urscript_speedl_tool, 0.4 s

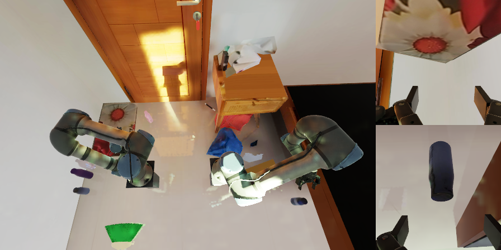R 812 1218 112, 6 71 -71, 100 -4 4, 88. L -641 1185 571, -44 57 70, -85 0 -53, 69. Camera 1429, -2 89 46, 100 2 0

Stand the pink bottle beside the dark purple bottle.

speedl(in_tool([0.000, 0.000, 0.000, 0.00, 0.00, 0.00]), a=5) # right
rq_move(0) # right
speedl(in_tool([-0.030, -0.273, 0.030, 0.48, 0.10, 0.32]), a=5) # left
rq_move(51) # left
